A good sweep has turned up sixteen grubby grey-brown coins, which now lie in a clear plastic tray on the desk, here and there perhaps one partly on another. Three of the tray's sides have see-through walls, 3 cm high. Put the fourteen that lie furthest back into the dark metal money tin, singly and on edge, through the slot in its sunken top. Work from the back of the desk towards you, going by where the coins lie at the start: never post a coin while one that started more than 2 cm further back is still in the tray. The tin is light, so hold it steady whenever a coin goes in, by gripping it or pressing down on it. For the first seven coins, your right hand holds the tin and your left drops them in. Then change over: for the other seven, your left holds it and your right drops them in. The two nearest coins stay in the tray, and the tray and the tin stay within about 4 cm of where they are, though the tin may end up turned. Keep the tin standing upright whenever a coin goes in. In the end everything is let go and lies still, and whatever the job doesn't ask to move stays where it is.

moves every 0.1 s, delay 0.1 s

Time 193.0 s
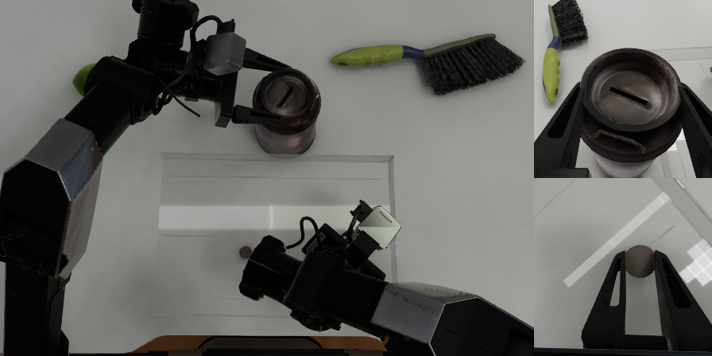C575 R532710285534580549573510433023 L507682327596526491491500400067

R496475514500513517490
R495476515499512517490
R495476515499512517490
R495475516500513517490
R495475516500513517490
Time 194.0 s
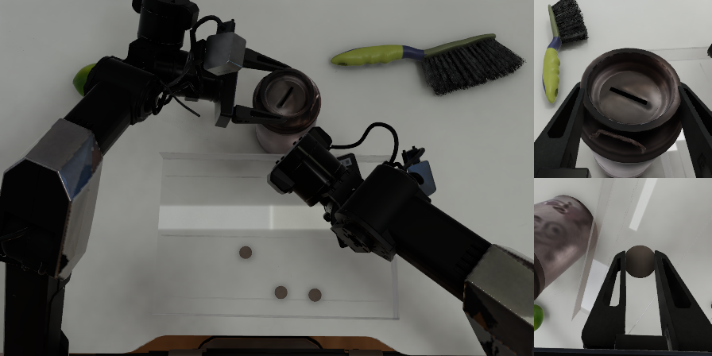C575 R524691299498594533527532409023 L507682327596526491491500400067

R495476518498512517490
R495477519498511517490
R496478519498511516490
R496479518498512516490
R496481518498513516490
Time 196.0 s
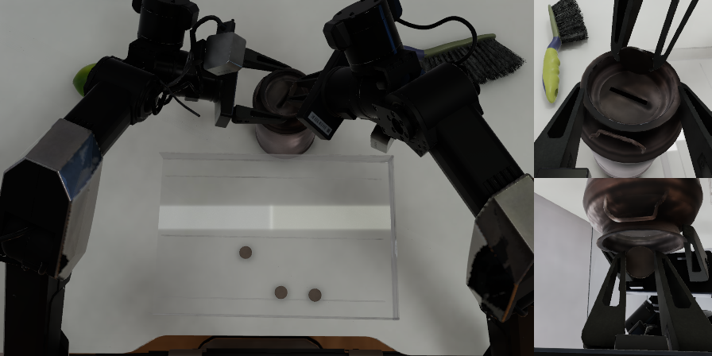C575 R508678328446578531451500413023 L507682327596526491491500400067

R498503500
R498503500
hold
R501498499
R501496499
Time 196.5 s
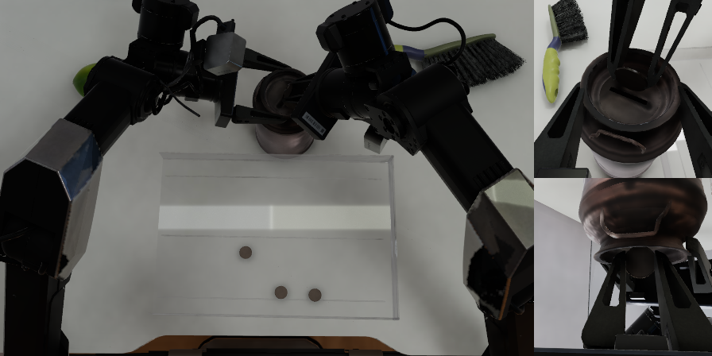C575 R507681328445578531451500413023 L507682327596526491491500400067

R501496499
R501496499
R502496498
R501496498
R501497499
hold
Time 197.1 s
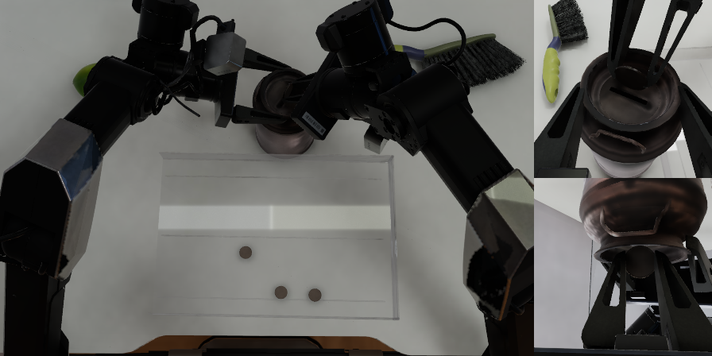C575 R507680328446578531450500413023 L507682327596526491491500400067

hold
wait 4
R500503500
R499506501
R499508501
R500508500
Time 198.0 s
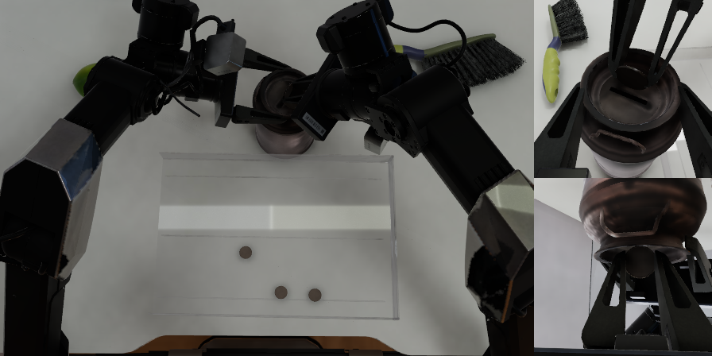C575 R507681328446578532450500413023 L507682327596526491491500400067

R500507500
R500505500
R499505500
R499504500
R500502500
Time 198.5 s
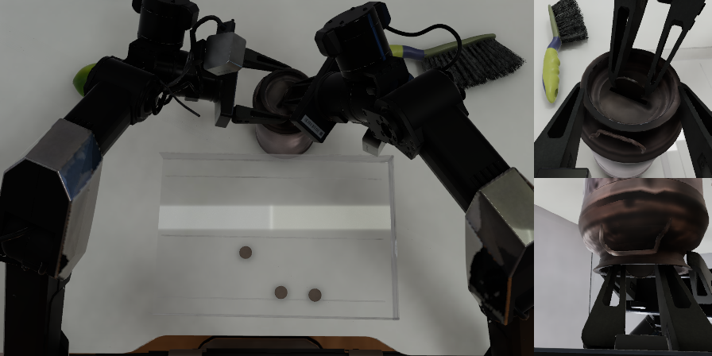C575 R507683328446578532450500413023 L507682327596526491491500400067

hold
hold
R500501500500500500514
R500501500500500500506
hold
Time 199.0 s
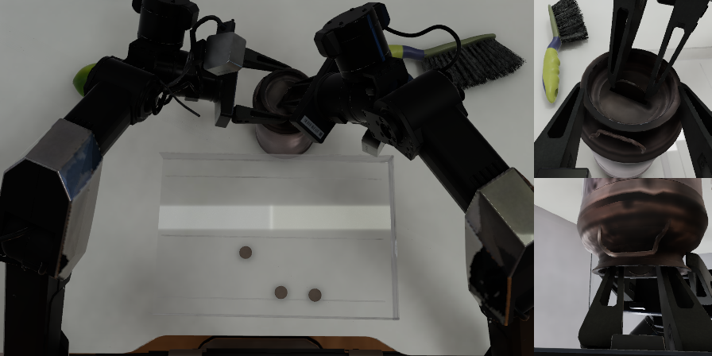C575 R507683328446578532450500413028 L507682327596526491491500400067

R500503500
hold
hold
hold
R502494499
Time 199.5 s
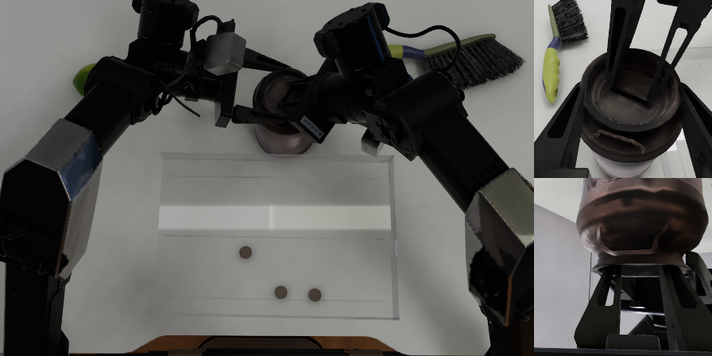C575 R507683328445578532450501413029 L507682327596526491491500400067

R503489498
R504482494503494500500
R503478492507488500500
R502482489509485500500
R500485488510484499500
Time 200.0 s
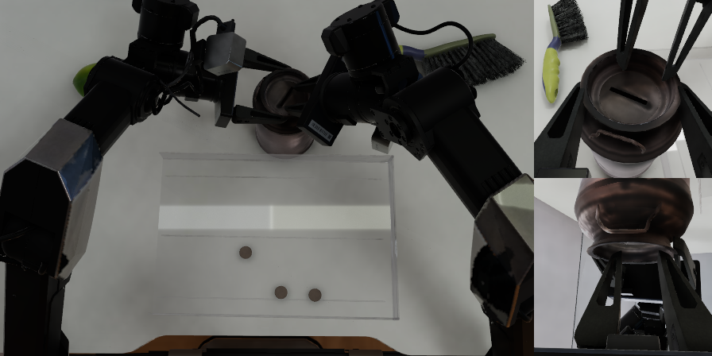C575 R508677325443577529463507408029 L507682327596526491491500400067

R500491487510483498500
R498495487509482497500
R497497487509483497500
R497497486509483497500
R496498484510482496500
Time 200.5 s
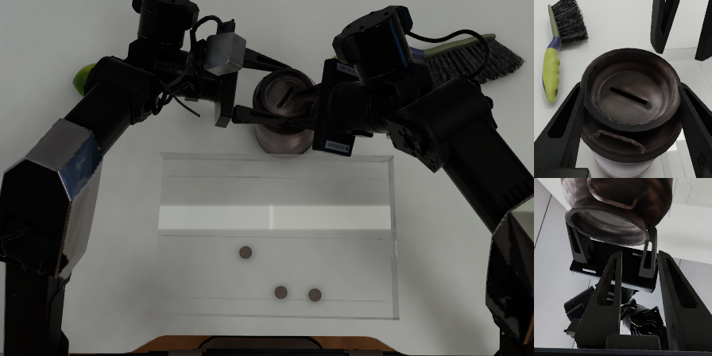C575 R508676319439576524493524403029 L507682327596526491491500400067

R495499485510483496500
R493502484509483495500
R493503483510483494500
R492506482510484492500
R491508482509485490500
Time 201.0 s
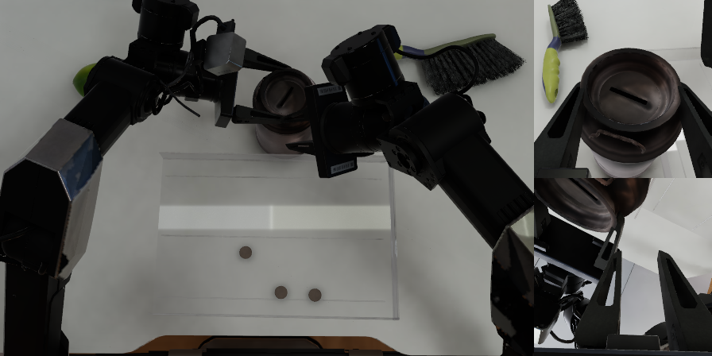C575 R506677311441579519524540412029 L507682327596526491491500400067

R489510482509487488500
R489512481509488487500
R487513481509488486500
R488515481509489485500
R487516482510489486500
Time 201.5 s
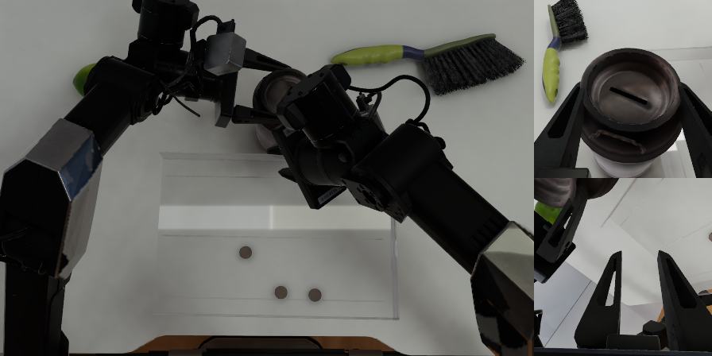C575 R502683303457587524551545427029 L507682327596526491491500400067

R487516482510489486500
R488516483511489487500
R488516483511488487500
R489517483511487488500
R489516484511487489500
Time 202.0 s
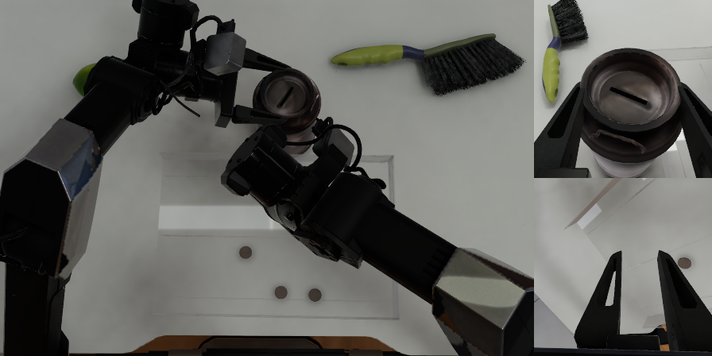C575 R498690297471589534571544445029 L507682327596526491491500400067

R491517484511487489500
R491517484511487489500
R492516484511486489500
R492515485511486489500
R494515486511487489500
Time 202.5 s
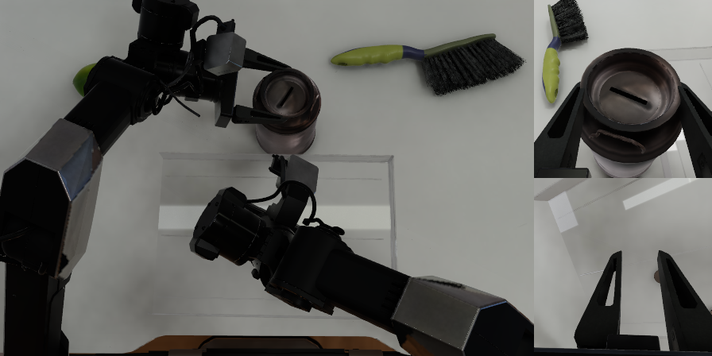C575 R495699290481585549590535474029 L507682327596526491491500400067

R494515486511487489500
R494516486510486488500
R494515487510486488500
R494516488510487488500
R495516488509488488500
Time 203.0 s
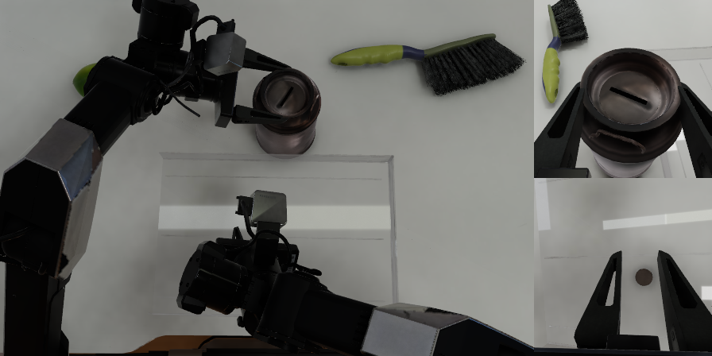C575 R493705285485579560598520498029 L507682327596526491491500400067

R496511492506492492500
R496509493505494494500
R497508495505494494500
R497510494504494494500
R497509495504495495500
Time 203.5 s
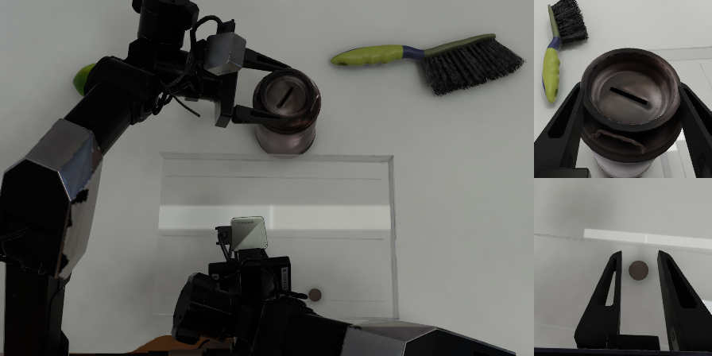C575 R492711281487573567599505513029 L507682327596526491491500400067

R497506496503496497500
R498506496502497498500
R499506498
R499508498501498498500
R498506498
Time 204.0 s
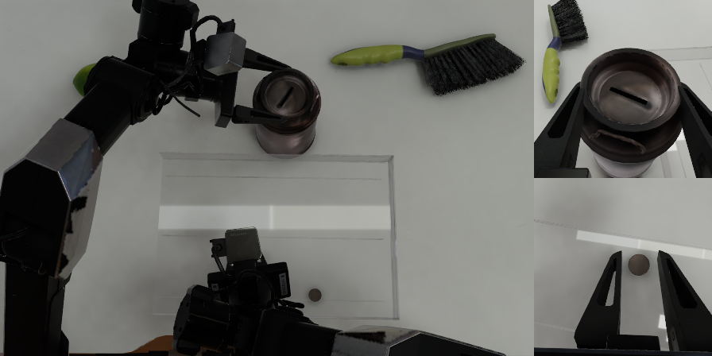C575 R492713280487571569599501517029 L507682327596526491491500400067

R498503498
R498501499
hold
hold
hold
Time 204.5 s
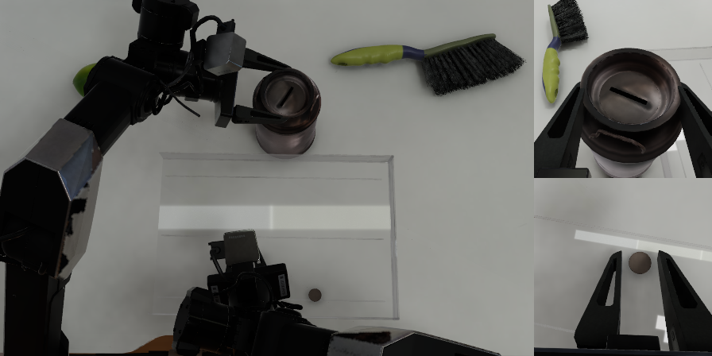C575 R492714280487571569598500518029 L507682327596526491491500400067

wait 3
R500503500
R501506500
R502509500
R501507500
R501506500
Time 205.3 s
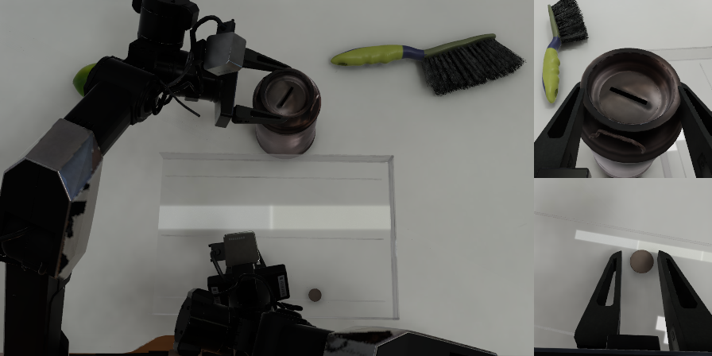C575 R491717280487571569598500518029 L507682327596526491491500400067

R501507500
R501506500
R501503500
R501502500
R501502500
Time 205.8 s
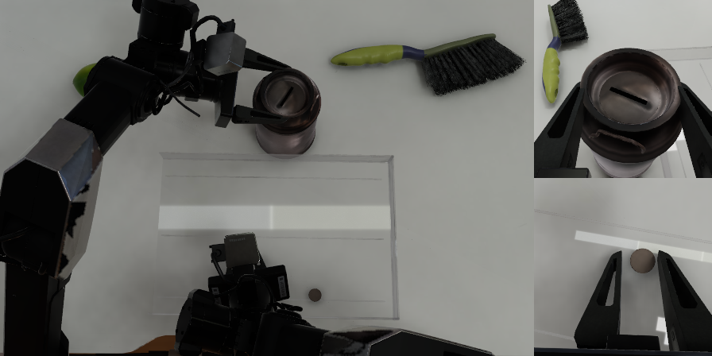C575 R491718280487570570598501518029 L507682327596526491491500400067

R501502500
R501502500
R501502500
R501502500
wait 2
R501501500500500499481
R501501500500500499481
R500501500500500500489
R500501499500500500493
R500501499500500500493
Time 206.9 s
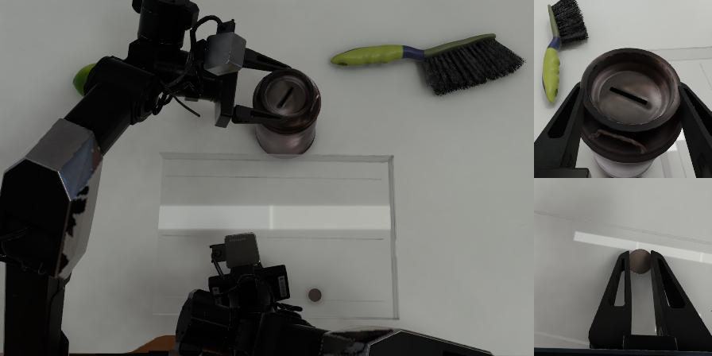C575 R492718280487570570598500518018 L507682327596526491491500400067

R500501500500500500492
R500495501499500501490
R500489501498501501490
R502479505495505506490
R503470510493510512490
R503466514492513515490
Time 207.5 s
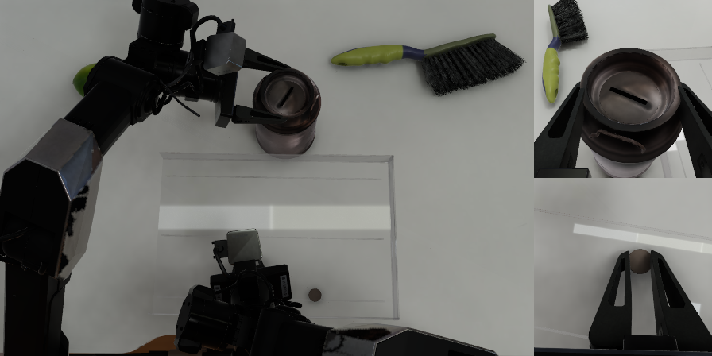C575 R493715280488576565599505512018 L507682327596526491491500400067

R503467515492513516490
R504471515491513515490
R505473515491513515490
R504472516492513515490
R505472515492514514490
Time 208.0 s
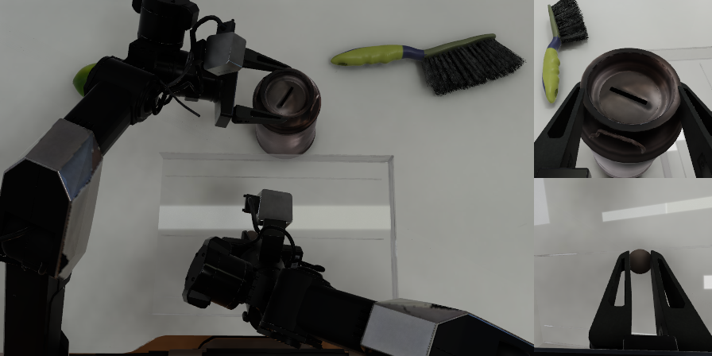C575 R495706286483584552596527487018 L507682327596526491491500400067

R505472516491514514490
R505472516491514513490
R507471518491514513490
R507471518491514513490
R508471519491514513490
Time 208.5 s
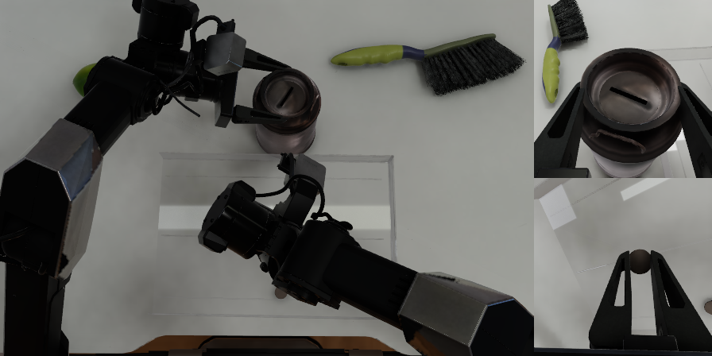C575 R498697291478590538583538459018 L507682327596526491491500400067

R508471519492514513490
R510472519492514514490
R511474519492514514490
R512474520493514514490
R512473521494514515490
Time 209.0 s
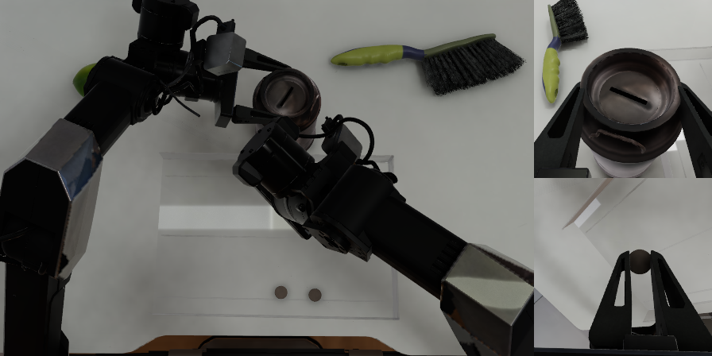C575 R501689298467590528564543437018 L507682327596526491491500400067

R512474521495514515490
R513474522495514515490
R512476521495515515490
R511477521496516514490
R509479519496516512490
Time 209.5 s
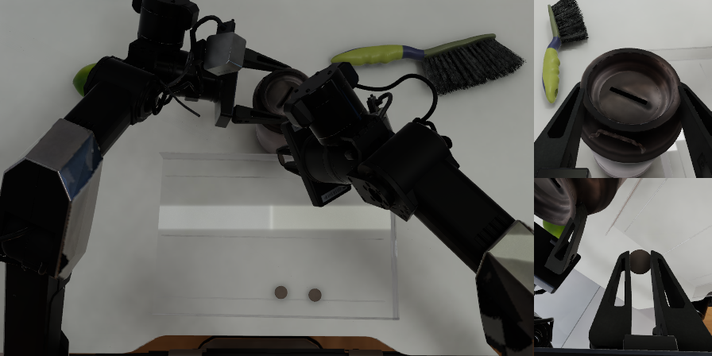C575 R506681308452584524533543416018 L507682327596526491491500400067

R508480518495517512490
R507483517494517511490
R507485517494517510490
R506487516494516509490
R505489515493516508490
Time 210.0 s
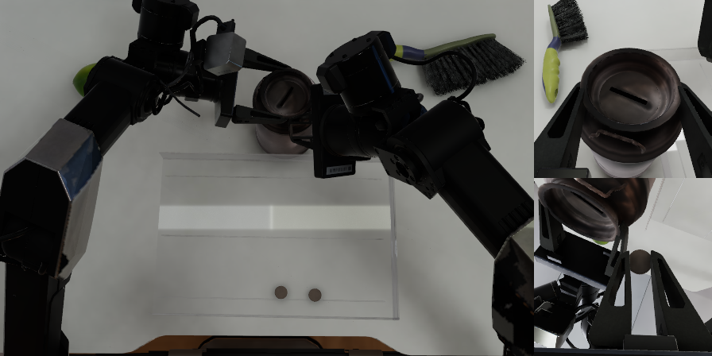C575 R508676314446580527503534406018 L507682327596526491491500400067

R505490515493517508490
R504491515493517508490
R504492514493517508490
R504492514493516507490
R503495515492516507490
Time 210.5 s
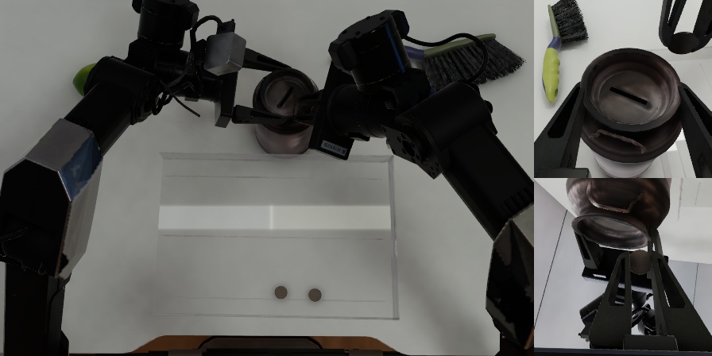C575 R510675321445578530469514406018 L507682327596526491491500400067

R501498516492517507490
R499502513495512504490
R498503509498506502490
R498502507499505501490
R498500506500504501490
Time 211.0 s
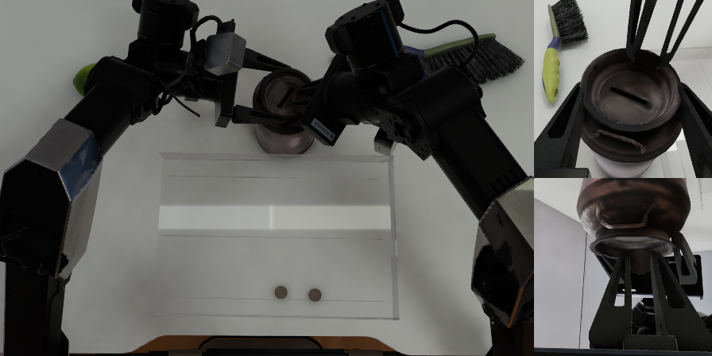C575 R509679326445579529453500412018 L507682327596526491491500400067

R498497505501503501490
R498497505502502501490
R498498505502501501490
R497499504
R498499502
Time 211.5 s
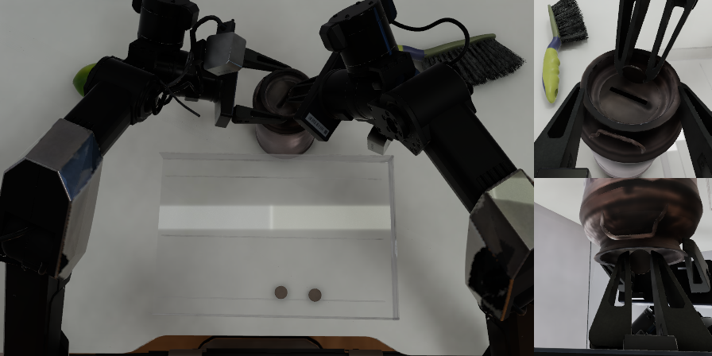C575 R508681328446578530451499413018 L507682327596526491491500400067

R499496501
R500494500
R500493500
R500493500
R500492501
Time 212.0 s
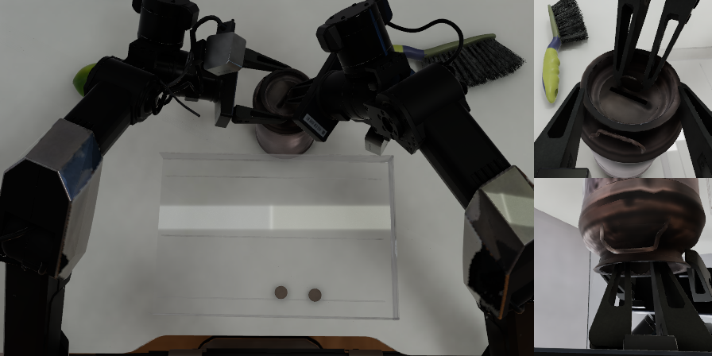C575 R508683328446579529451499413018 L507682327596526491491500400067

R500493501
R500495500
R500497500
hold
hold
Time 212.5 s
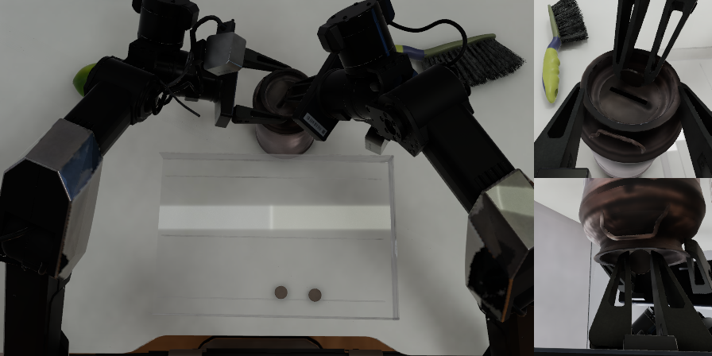C575 R508681328445578531451500413018 L507682327596526491491500400067

hold
R499503501
R499506501
R498506501
R499507499
R499505499
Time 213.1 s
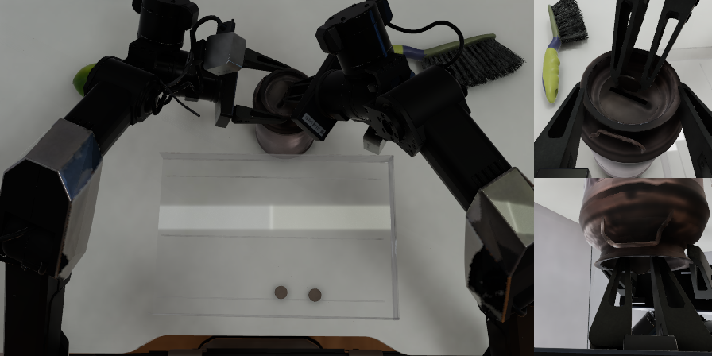C575 R507682328445578531450500413018 L507682327596526491491500400067

R500505499
R500503500
hold
hold
hold
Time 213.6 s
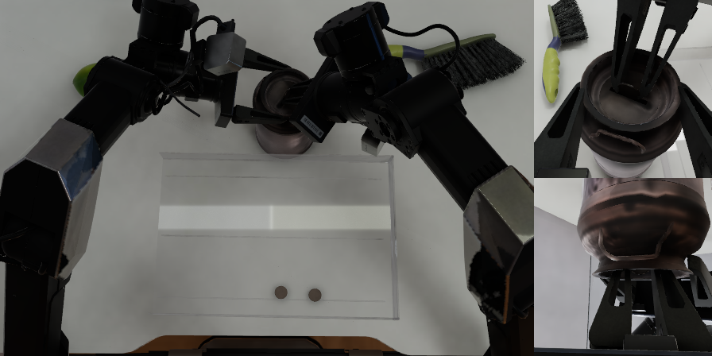C575 R507684328445578531450500413018 L507682327596526491491500400067

hold
R500500500500500500514
R500500500500500500506
hold
hold
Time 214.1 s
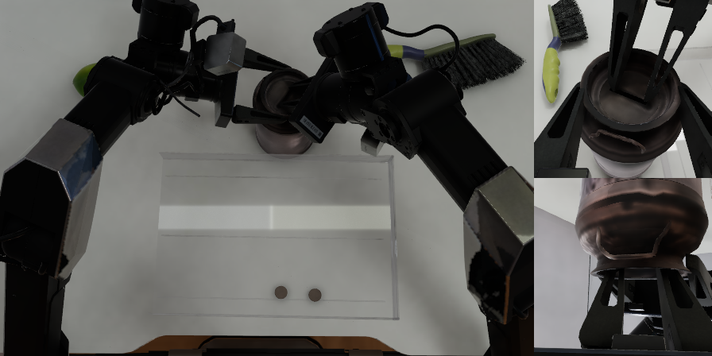C575 R507684328445578531451500413024 L507682327596526491491500400067

hold
hold
hold
R502493499
R504486498501500501500
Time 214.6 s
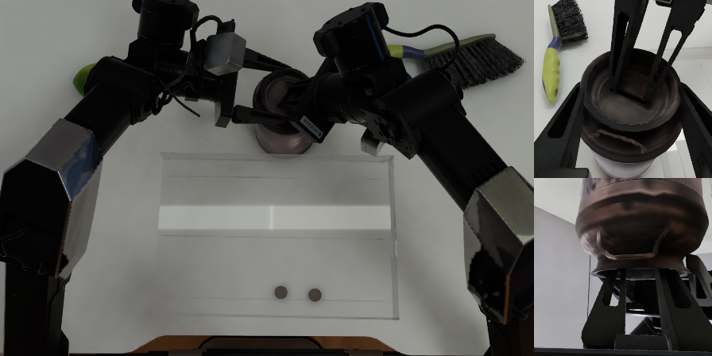C575 R507684328446578530451500413023 L507682327596526491491500400067

R505480498
R506478498502501502500
R505477498502500502500
R505477498502500502500
R503485499
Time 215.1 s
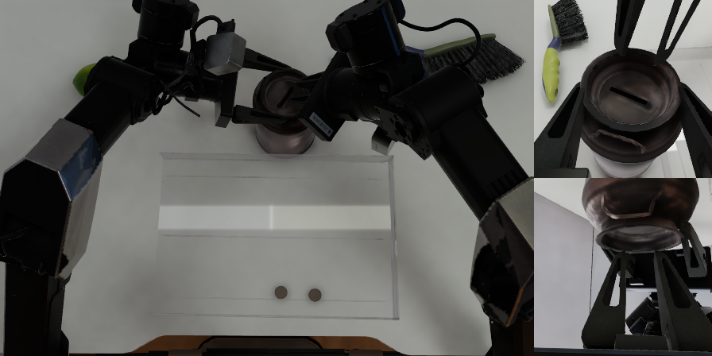C575 R510674327445576533450501414023 L507682327596526491491500400067

R501494500
hold
hold
hold
L500500500500500500531
L500500500500500500530
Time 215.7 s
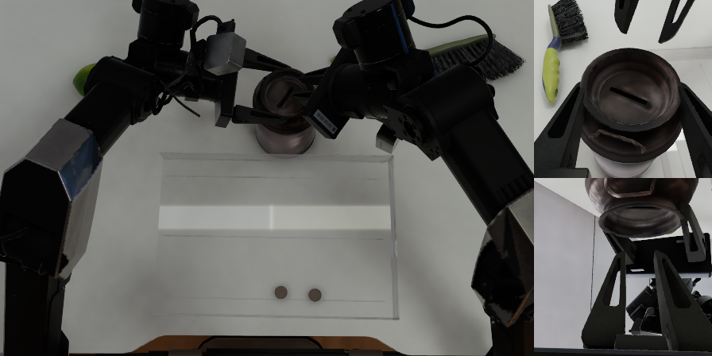C575 R510673327444576534450501414023 L507682327596526491491500400077

L500500500499500500520
hold
hold
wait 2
R503499498 L496497501
R506499496 L492494501
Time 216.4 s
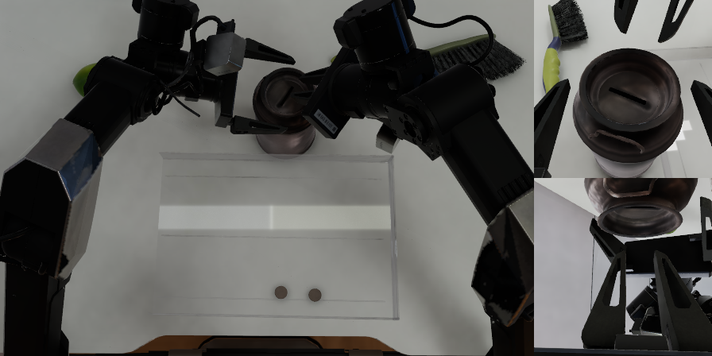C575 R510673326444576533450501413023 L507681327596526491491500400097

R512497493 L484489503
R515494491 L479486503
R513494493 L483488504
R510496494 L486489503
R509497494 L488491501
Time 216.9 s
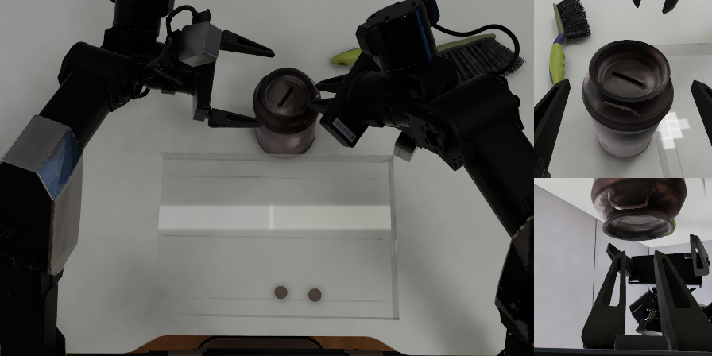C575 R516671323444576533450501413023 L499677328596526491491500400097

R509498495 L489492502
R507497496 L491494502
R506498497 L493496502
R504498497 L495498501
R504498498 L495497502
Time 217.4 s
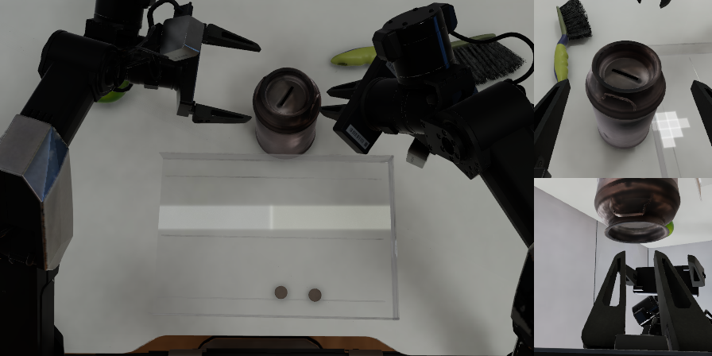C575 R519671321444576533450500414023 L495674328596526492491500400097

R504498498 L494497501
R505498497 L493497502
R504498498 L495498501
R502498499 L498499501
hold
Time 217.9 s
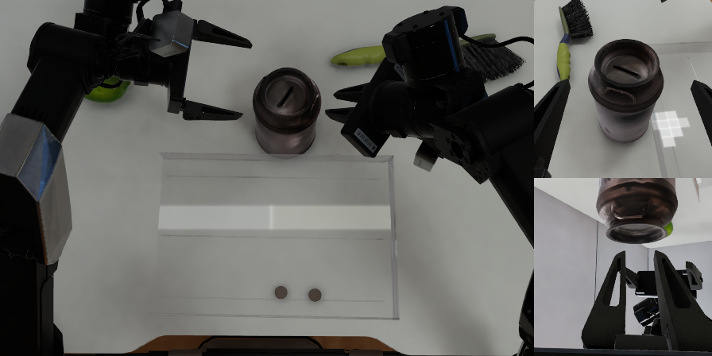C575 R521671320444576533450500414023 L493672329596526492491500400097

hold
hold
hold
hold
hold
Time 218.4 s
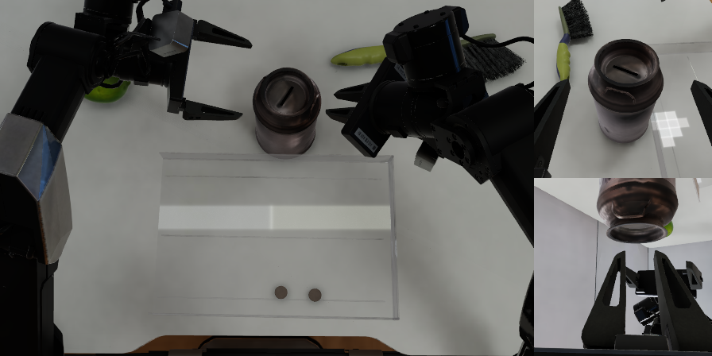C575 R521670320444576533450501414023 L493672329596526491491500400097

hold
hold
hold
hold
hold
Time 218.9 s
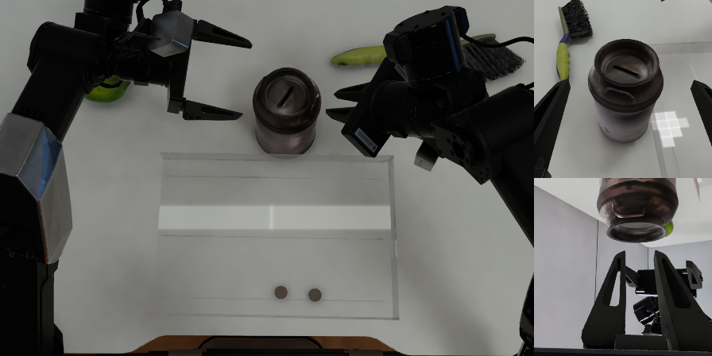C575 R521670320444576533450501414023 L493672329596526491491500400097

hold
hold
hold
hold
hold
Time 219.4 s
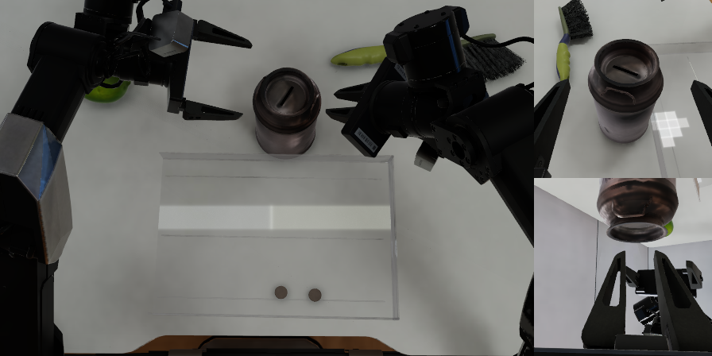C575 R521670320444576533450501414023 L493672329596526491491500400097

done
